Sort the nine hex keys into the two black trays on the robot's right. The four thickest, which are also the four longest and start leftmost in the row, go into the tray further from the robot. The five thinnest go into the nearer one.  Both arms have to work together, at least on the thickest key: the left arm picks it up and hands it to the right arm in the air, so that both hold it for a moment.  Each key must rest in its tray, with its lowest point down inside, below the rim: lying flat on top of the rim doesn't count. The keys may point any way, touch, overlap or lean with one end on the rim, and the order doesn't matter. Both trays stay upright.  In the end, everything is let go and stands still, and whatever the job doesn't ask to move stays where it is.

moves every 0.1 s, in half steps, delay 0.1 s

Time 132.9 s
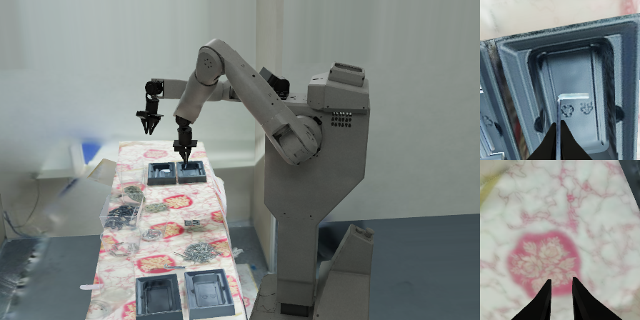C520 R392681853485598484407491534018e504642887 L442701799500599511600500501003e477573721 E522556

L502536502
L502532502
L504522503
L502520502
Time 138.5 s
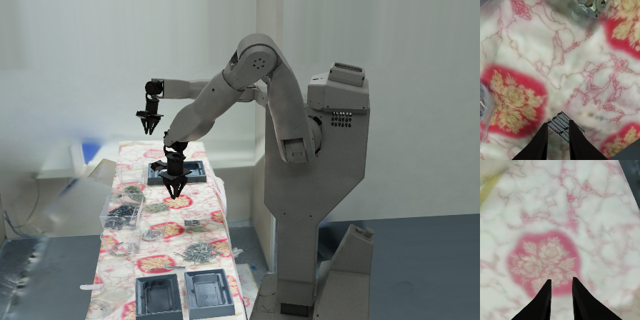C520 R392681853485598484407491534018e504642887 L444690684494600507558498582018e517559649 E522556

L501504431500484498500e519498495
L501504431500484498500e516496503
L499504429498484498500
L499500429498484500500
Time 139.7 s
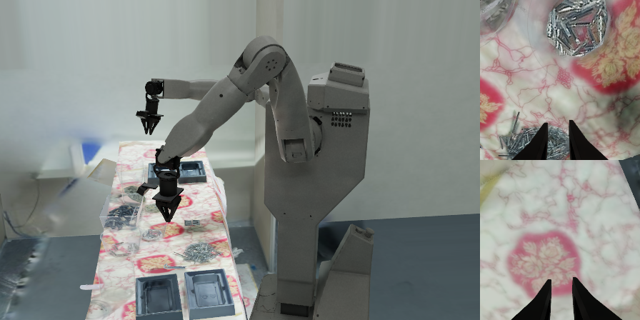C520 R392681853485598484407491534018e504642887 L445691639496600503525498597018e523560643 E522556

L503510427501484496500e488508500
L503510427501482496500e483508503
L503508427498482498500
L501508429498484498500
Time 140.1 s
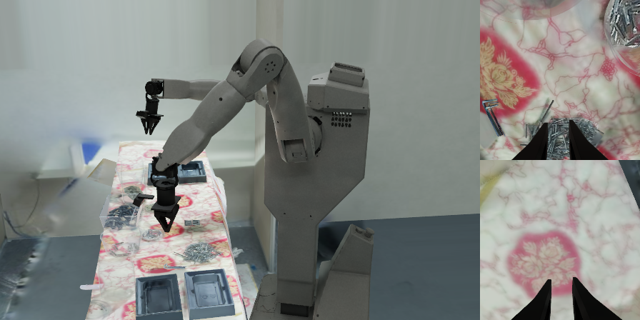C520 R392681853485598484407491534018e504642887 L446692627499600503515498599018e522562642 E522556

L501512429498484498500
L502524431499484496500
L504534436501486496500e472526489
L503528462502490498500e474516499
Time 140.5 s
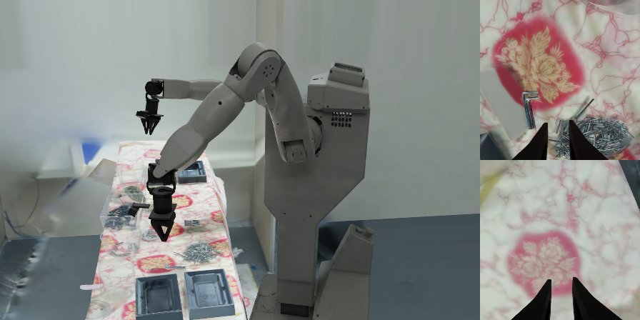C520 R392681853485598484407491534018e504642887 L445695612500600502504498600018e519565640 E522556

L503530470
L501528472
L502532476
L500528478
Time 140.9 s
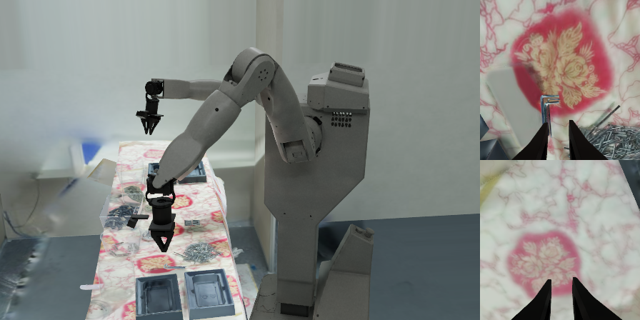C520 R392681853485598484407491534018e504642887 L445699607499600502503498600018e516567638 E522556

L503526484
L503522486
L502518488
L502518490e488510500
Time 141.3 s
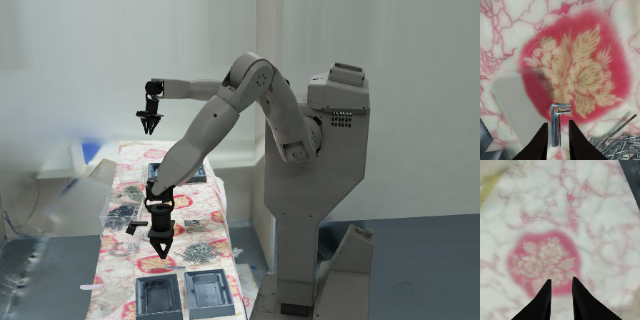C520 R392681853485598484407491534018e504642887 L445703605500600502503498600018e514570635 E522556

L504518491e488510500
L504518491
L503514492
L501510494
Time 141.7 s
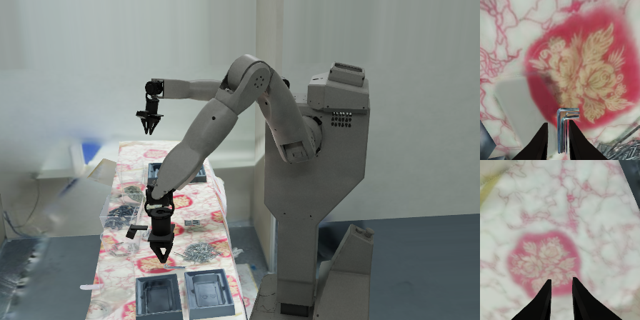C520 R392681853485598484407491534018e504642887 L445705603500600502503498600018e513571635 E522556

L502506498
L502504498
L502504498
L502504498
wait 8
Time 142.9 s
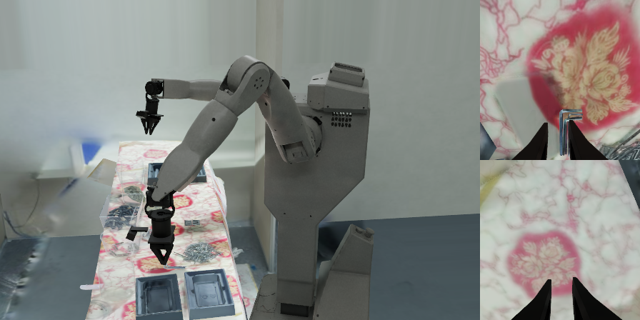C520 R392681853485598484407491534018e504642887 L446705603500600502502498600018e513572634 E522556

L496514499500500500490
L494524499500498500489
L496528499500496500494
L500528502
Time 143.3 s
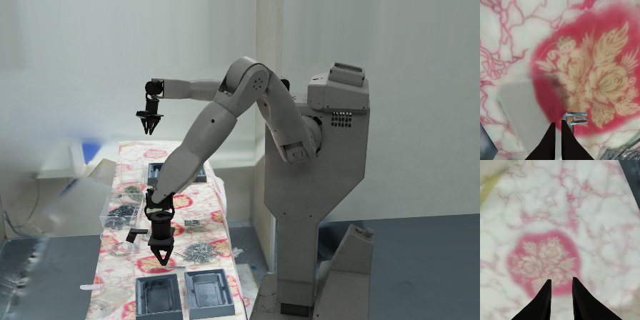C520 R392681853485598484407491534018e504642887 L446708602500600502501498600005e512573634 E522556

L499522504
L498518502
L498512500
L499508496e506512487
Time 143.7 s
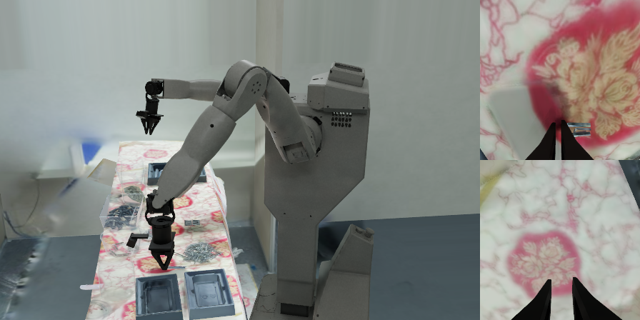C520 R392681853485598484407491534018e504642887 L446710602500600502501498600005e511575632 E522556

L498506491e507514485
L497506485
L495506483
L495504483
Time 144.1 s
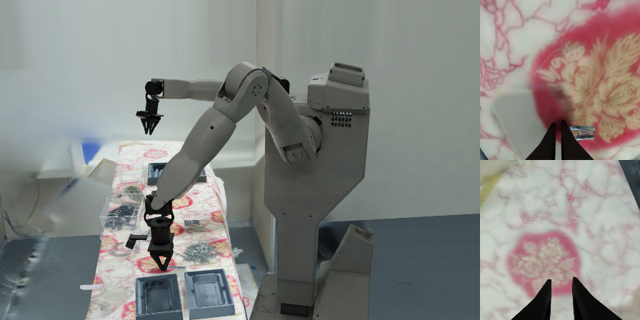C520 R392681853485598484407491534018e504642887 L445710600500600502501498600005e512576631 E522556

L498502489
L499502496
L500496500
L500490498
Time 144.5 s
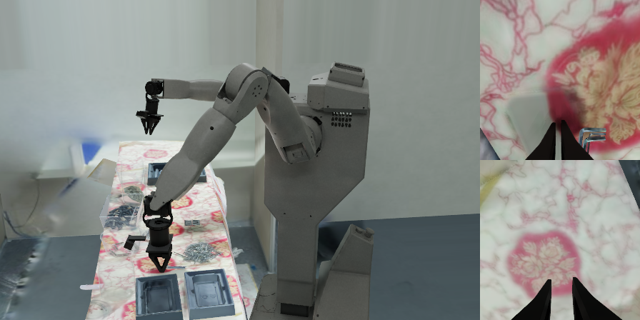C520 R392681853485598484407491534018e504642887 L445710599500600502501498600005e512576631 E522556

L514482503500500500510
L525478507502500500510
L521478506502502500506
L513490508
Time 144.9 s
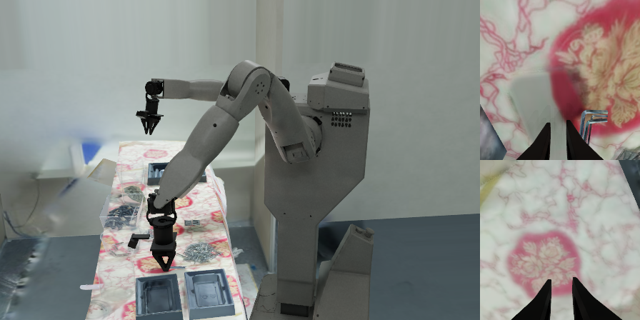C520 R392681853485598484407491534018e504642887 L449707599500600503501497600014e514574631 E522556

L511500506
L513502506
L509502504
hold
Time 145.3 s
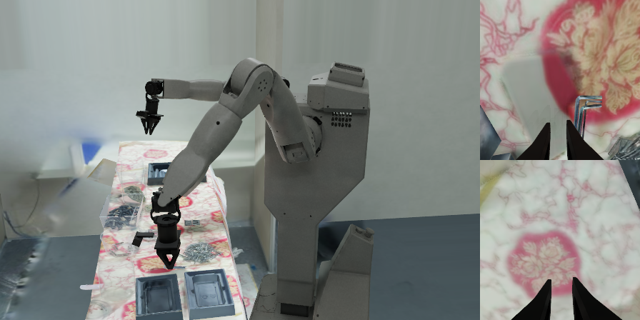C520 R392681853485598484407491534018e504642887 L451707600501600504501496600014e516573632 E522556

hold
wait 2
L491502506500500512500
L484506509498500520500
L485506514500500520500
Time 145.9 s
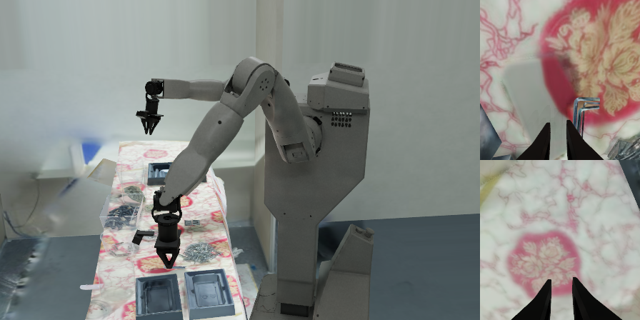C520 R392681853485598484407491534018e504642887 L449707600493600502502498600014e518572631 E522556

L492506511499500514500e537512474
L494510511500500512500e538518468
L492516513502500513500
L492518511502500513500
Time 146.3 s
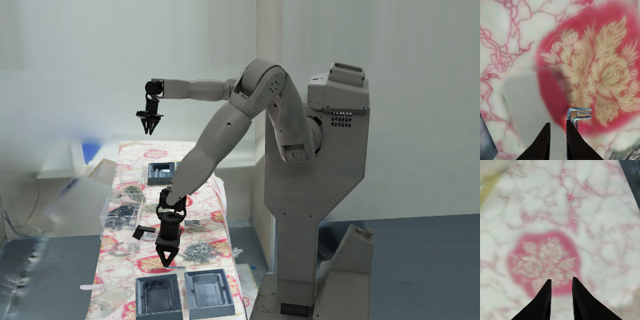C520 R392681853485598484407491534018e504642887 L447707602482598501503499600014e525573628 E522556

L495514507500500510500
L501512504e518516481
L499506504e515514484
L499506504
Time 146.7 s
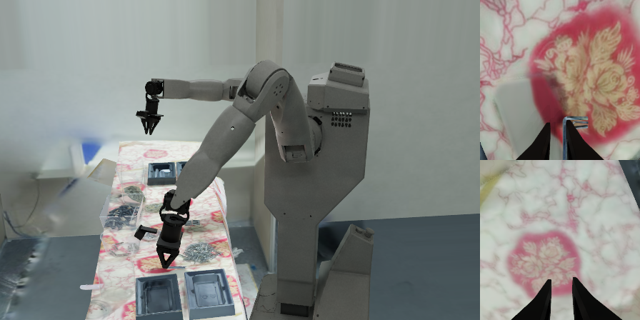C520 R392681853485598484407491534018e504642887 L446708603478598501503499600014e527574625 E522556

L500506500
L500506500
L502506500
L502506500
L500504500
L500504500
hold
L500504500
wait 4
L500506498
L501508496
L500512498
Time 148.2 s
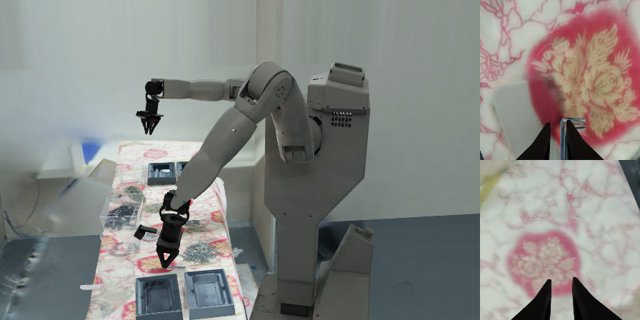C520 R392681853485598484407491534018e504642887 L446709603479598502503499600014e528576624 E522556

L500514498e509520483
L500514498e511522482
L502518500
L502514502
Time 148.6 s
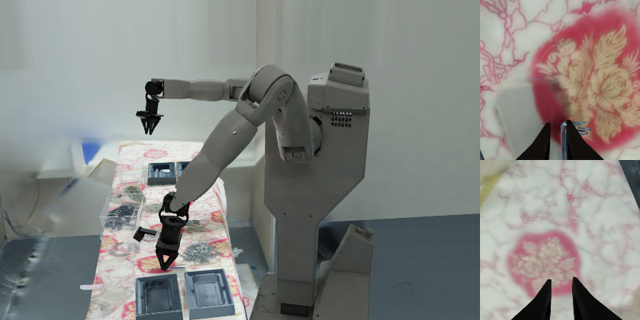C520 R392681853485598484407491534018e504642887 L446710602478598501503500600014e529577622 E522556

L502510502
L502508502
L504508503
L502508502
L502508502
L504508503
L502508502
L504508503
L504506501
L502506500
L502506500
L502506502
L502506502
L502506500
L502506500
L502498500
L502490500
L502482500
L502474498
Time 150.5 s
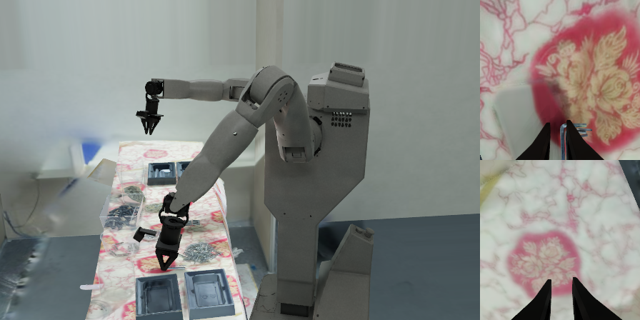C520 R392681853485598484407491534018e504642887 L446710602479598502503499600014e529578622 E522556

L495478495500500488500e500502502
L487484492500498476500e473508503
L476484489498498475500
L478492488499498473500
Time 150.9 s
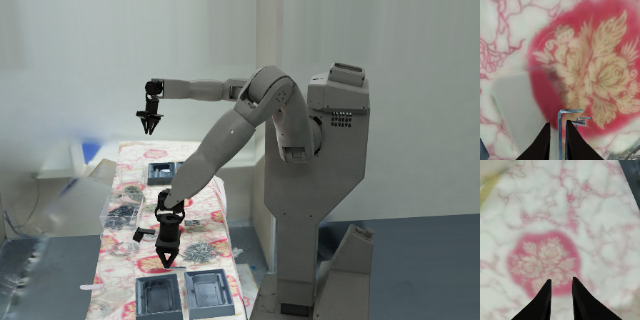C520 R392681853485598484406491534018e504642887 L445707602492600502502498600014e526578623 E522556

L492502488499498484500
L496512489497500495500e454492530
L498508491e461486534
L497502495
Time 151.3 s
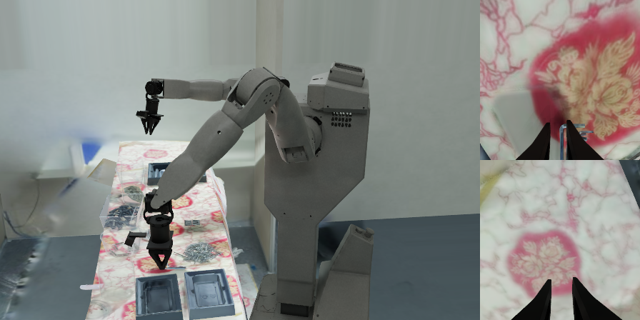C520 R392681853485598484407491534018e504642887 L445710602500600503501497600014e518579625 E522556

L495494493
L492494497
L490492498
L490492498
L491492496
L494494497
L496496499
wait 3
L500506500
L500510500
L500514500
L500516500e480504509
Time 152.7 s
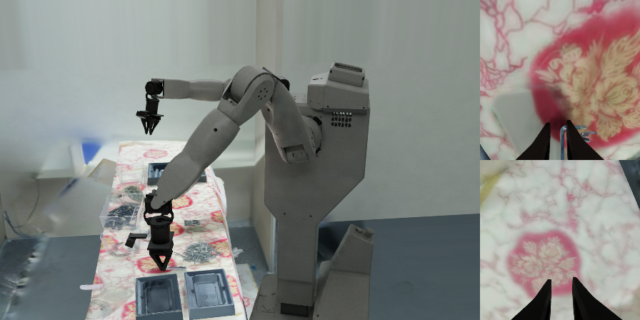C520 R392681853485598484407491534018e504642887 L445710601500600502501498600014e515577628 E522556

L500512498e479502512
L503512496
L503510492
L503508492
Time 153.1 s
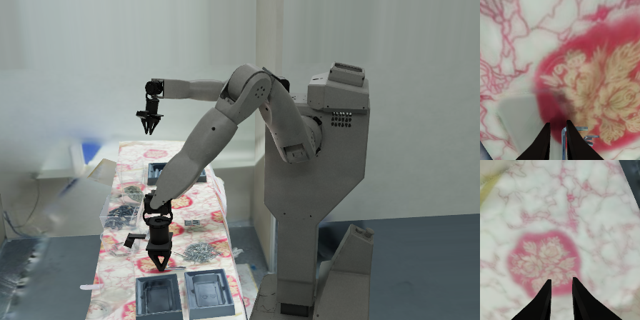C520 R392681853485598484407491534018e504642887 L444710601499600501501499600014e514577629 E522556

L501508492
L502508490
L502510488e487506506
L504510491e486504508
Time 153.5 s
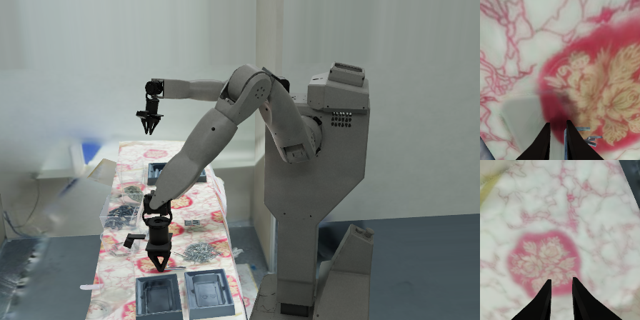C520 R392681853485598484407491534018e504642887 L444710600499600502501498600014e513577629 E522556

L503506492
L503502494
L503492496
L504486499
